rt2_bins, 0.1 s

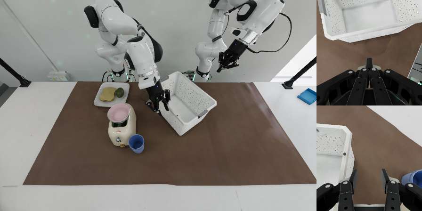R 640 -6 253, 42 35 -84, 65 -76 1, 45. L 404 318 321, 17 -38 -91, -91 -40 0, 1. Camera 992 -38 790, -59 1 -81, 1 100 1

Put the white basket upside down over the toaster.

0 121 136 131 139 120 125 124 128 128 128 128 128 128 255
